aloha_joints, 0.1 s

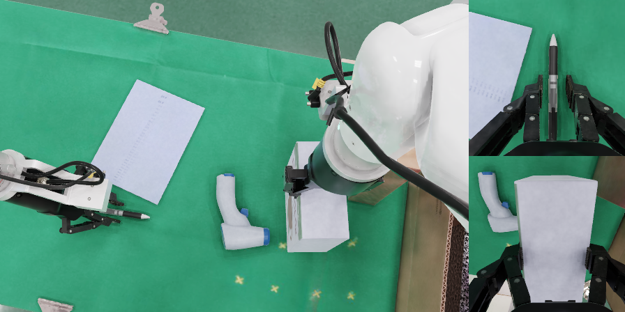R joints 127 -80 -123 52 -63 -72 112, 468 -153 209, 4 1 -100, 21 -98 0, 62. L joints -77 60 58 -30 85 69 13, 404 184 18, 4 -45 -89, -100 -5 -2, 27. Camera 283 -66 895, 29 6 -95, 21 -98 0
[-1.340, 1.047, 1.012, -0.517, 1.489, 1.202, 0.232, 0.28, 2.221, -1.403, -2.147, 0.909, -1.107, -1.255, 1.963, 0.62]

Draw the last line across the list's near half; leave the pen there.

[-1.342, 1.063, 1.010, -0.482, 1.487, 1.198, 0.253, 0.00, 2.221, -1.403, -2.147, 0.909, -1.107, -1.255, 1.963, 0.22]
